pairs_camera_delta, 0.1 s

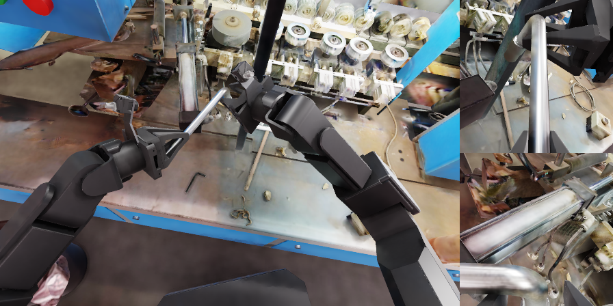R -3 -127 535, -69 -39 61, 59 -79 17, 36. L -95 -32 479, 73 -38 56, 68 34 -65, 14. Camera 766, 9 -44 -89

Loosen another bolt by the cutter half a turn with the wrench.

R: position x=-4 y=-2 z=+4 rotation rx=-0.2 ry=+0.1 rz=+0.0 grip=+1 | L: position x=+0 y=+0 z=+0 rotation rx=+0.0 ry=+0.0 rz=-0.1 grip=-14
